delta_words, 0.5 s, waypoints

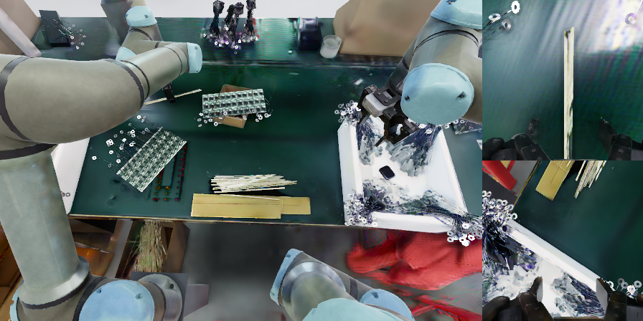R 315 529 339, 1 100 0, -47 0 88, 64. L -291 741 661, 0 100 -1, -29 0 96, 70. Camera 761, -2 90 44, 100 2 0

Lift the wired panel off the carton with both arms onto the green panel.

R right 0 open 1 L right 3 up 31 near 1 tipaway 1 open 1
